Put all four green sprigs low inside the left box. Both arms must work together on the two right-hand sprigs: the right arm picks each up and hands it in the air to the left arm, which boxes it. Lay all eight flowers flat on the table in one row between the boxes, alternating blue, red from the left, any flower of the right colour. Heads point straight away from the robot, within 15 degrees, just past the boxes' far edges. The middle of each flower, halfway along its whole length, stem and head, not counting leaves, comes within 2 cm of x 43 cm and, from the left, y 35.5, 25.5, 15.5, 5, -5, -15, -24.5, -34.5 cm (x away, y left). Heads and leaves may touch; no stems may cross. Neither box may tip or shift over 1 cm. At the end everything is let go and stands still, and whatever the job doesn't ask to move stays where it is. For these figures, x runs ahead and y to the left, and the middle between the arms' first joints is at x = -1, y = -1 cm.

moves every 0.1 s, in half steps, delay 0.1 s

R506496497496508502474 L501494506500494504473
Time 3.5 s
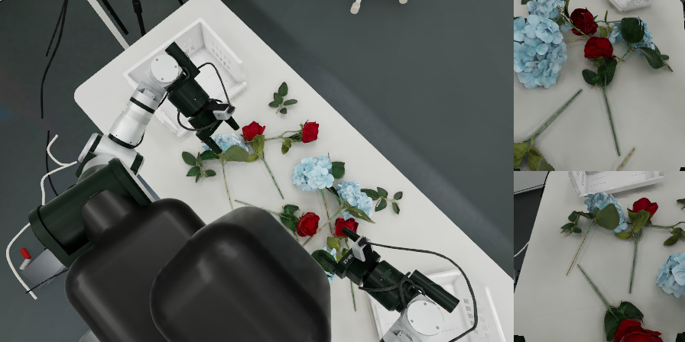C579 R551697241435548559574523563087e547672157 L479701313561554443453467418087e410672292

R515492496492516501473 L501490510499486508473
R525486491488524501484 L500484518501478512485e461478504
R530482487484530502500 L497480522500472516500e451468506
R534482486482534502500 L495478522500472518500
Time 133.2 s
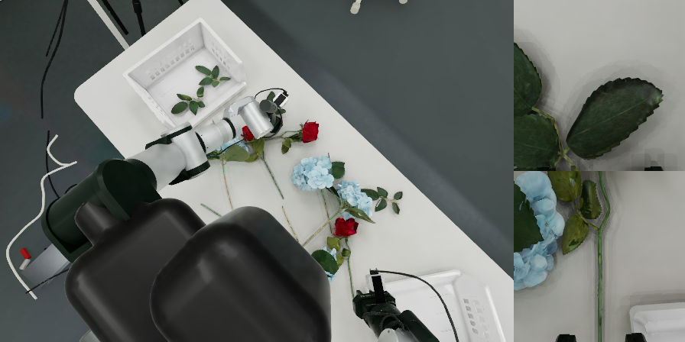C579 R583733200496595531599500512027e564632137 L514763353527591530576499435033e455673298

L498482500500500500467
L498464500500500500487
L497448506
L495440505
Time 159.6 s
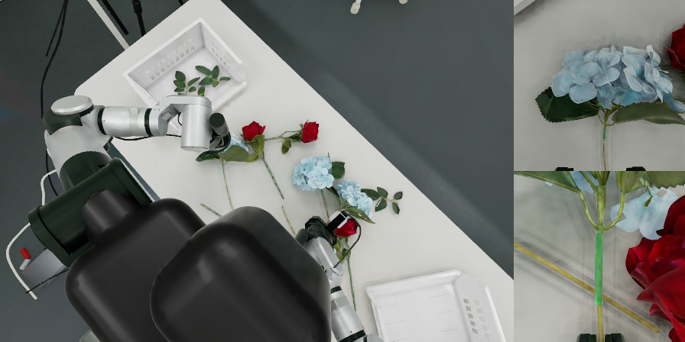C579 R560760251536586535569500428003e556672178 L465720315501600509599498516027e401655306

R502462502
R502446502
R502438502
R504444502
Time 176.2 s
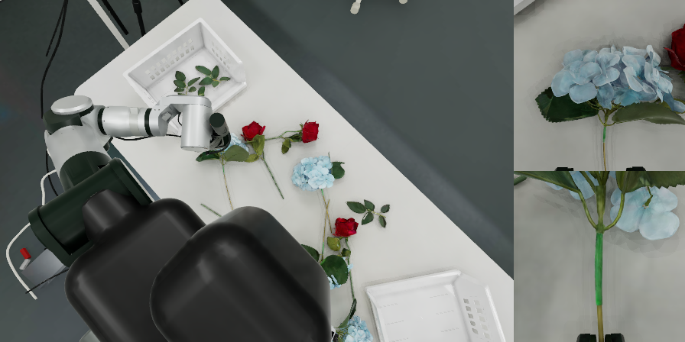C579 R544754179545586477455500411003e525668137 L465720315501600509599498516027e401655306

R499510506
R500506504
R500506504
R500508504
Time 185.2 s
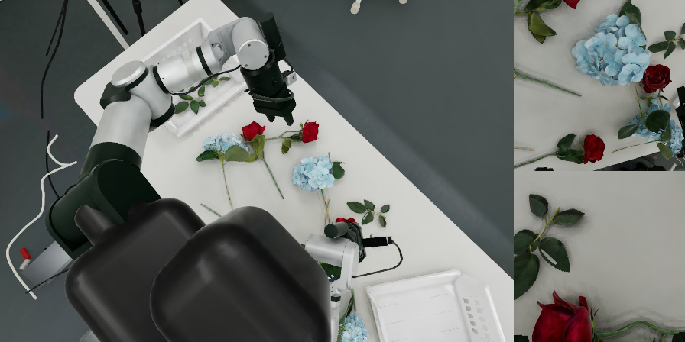C579 R582737240555583507513500401082e535682173 L517693324536584459579449464050e438648323

R515498528500494498500
R515498528500494498500
R513498526
R509502527500494500500
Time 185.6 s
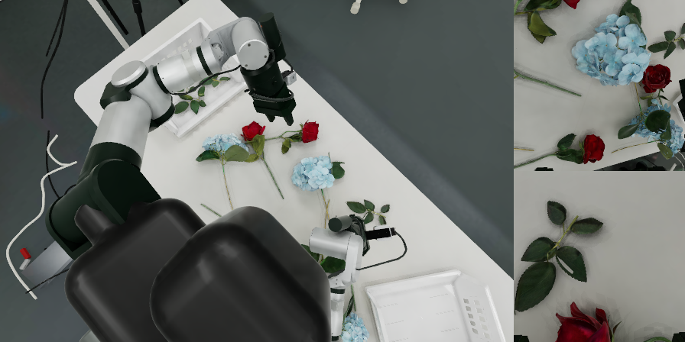C579 R585737246555583510517500401082e538682178 L517693324536584459579449464050e438648323

R507506527500492500500
R507506527500492500500
R507504525500494500500
R505504523500494500500
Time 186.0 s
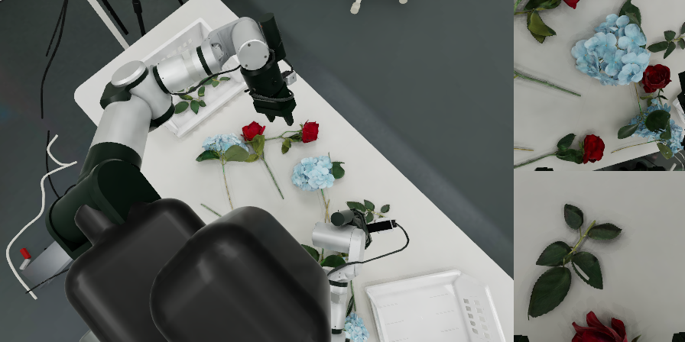C579 R587738251554583512521500402082e539681182 L517693324536584459579449464050e438648323

R504504519
R504504517500496498500
R504502519500494498500
R504502515
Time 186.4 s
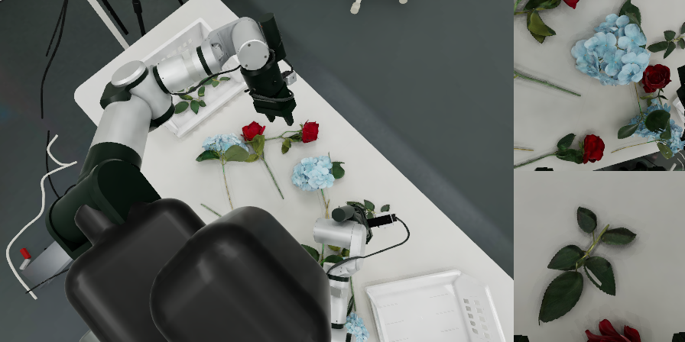C579 R587739254554583514524500403082e540681184 L517693324536584459579449464050e438648323

R504502515
R501502510500498500500
R499504506e512496499
R500508502500496500500e510496497 Le498490504
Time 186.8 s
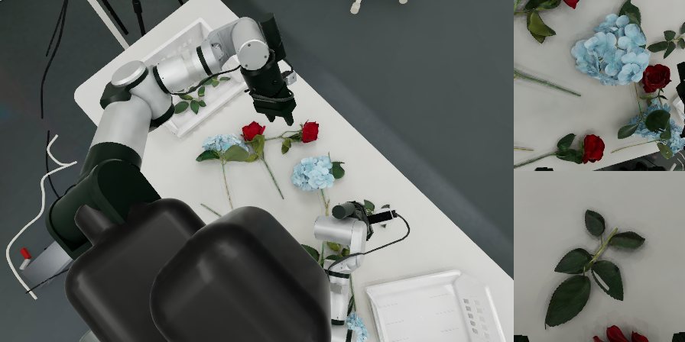C579 R587740257554583515525501403082e541681186 L517693324536584459579449464050e438648323

R504508500 Le498490504
R502508500
R500508500
R500506500500498500500
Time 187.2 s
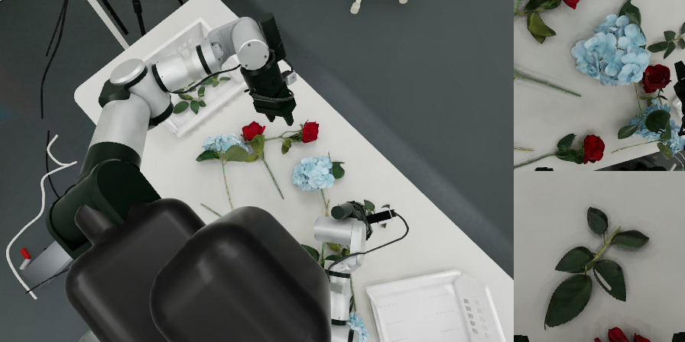C579 R588741257554583515527500404082e542680185 L517692324536584459579449464050e438647324

R500504500
R500506500
R500506498498498500500
R500506498
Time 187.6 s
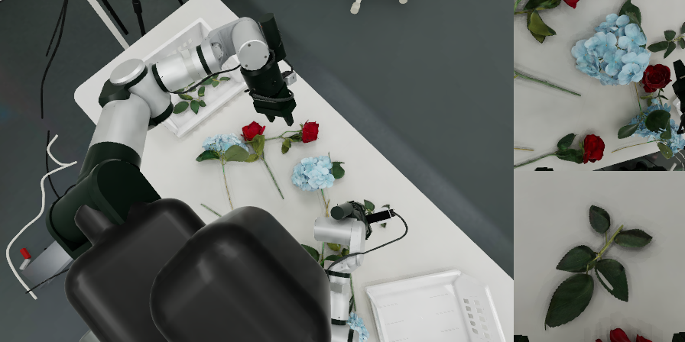C579 R588742257554583516528501404082e542680186 L517693324535584459579449464050e438647324

R500506500
R500506500500498498500
R500506502
R500506500
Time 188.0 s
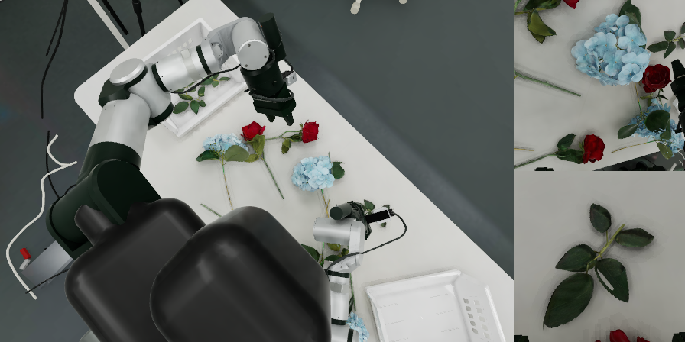C579 R588744257554582517529501404082e542680186 L517693324536584459579449464050e438647324

R500506498500498500500
R500504500
R500504498
R500502496
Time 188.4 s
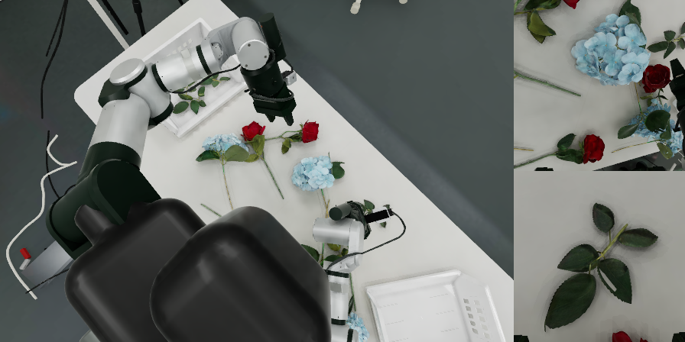C579 R588744258554582518530501404082e542680186 L517693324536584459579449464050e438647324

hold
hold
R508510501
R515518506
R521518511
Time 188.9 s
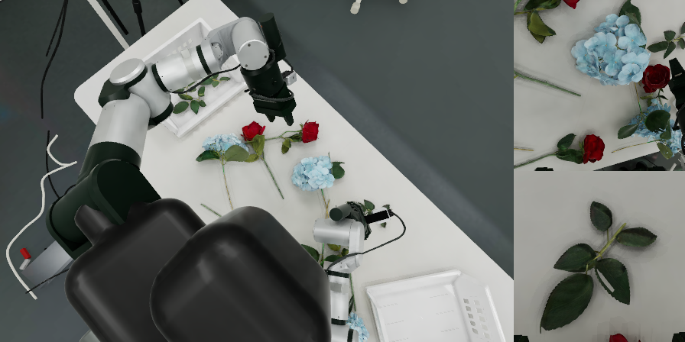C579 R589746257554582517530500405082e542680186 L517693324536584459579449464050e438647324

R515510512
R515510510
R517514510
R521518511
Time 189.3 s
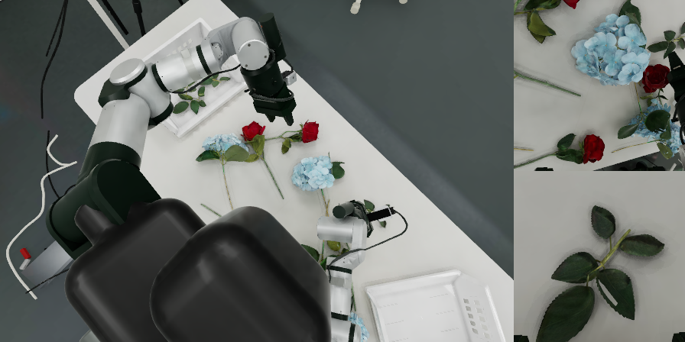C579 R592749259554582517530500405082e543679189 L517693324536584459579449464050e438647324

R521518511
R519516510498502500500
R515510510
R513508510
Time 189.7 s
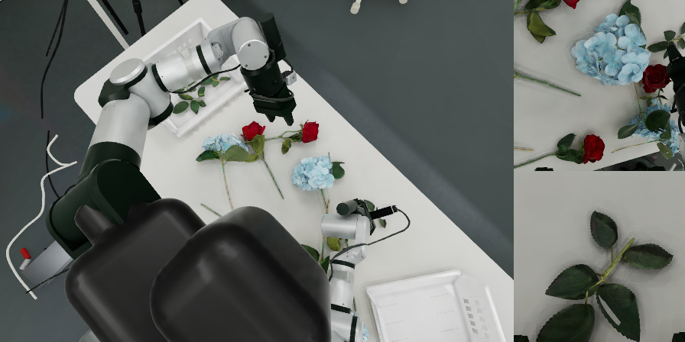C579 R596753260554583516530499405082e544678194 L517693324536584459579449464050e438647324

R513512508e514490514
R513512508e514490516
R515510506
R509508505
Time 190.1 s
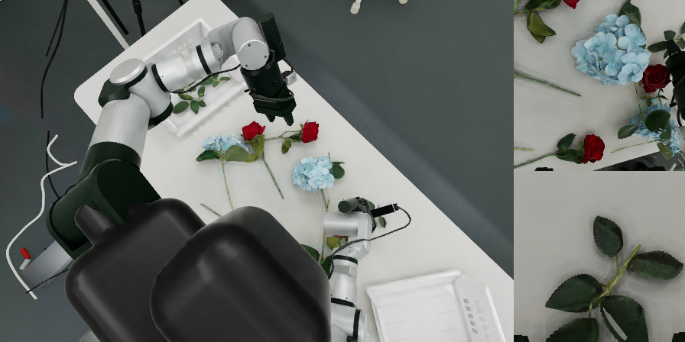C579 R598756262554583516529499404082e546677197 L517693324536584459579449464050e438647324

R505508505
R505508507
R507508505
R507506505
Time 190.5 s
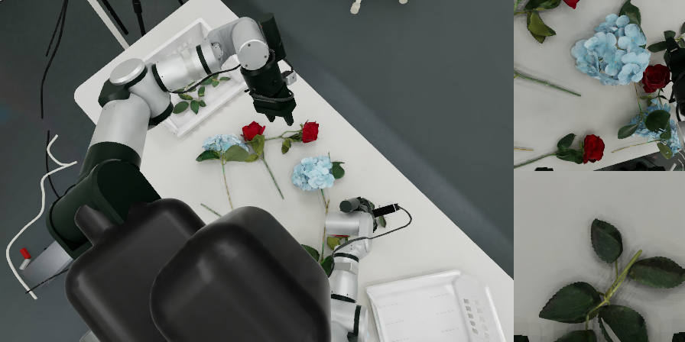C579 R600758262554583516529499404082e546676199 L517693324536584459579449464050e438647324

R505504505
R505504505
R505504507
R504502504
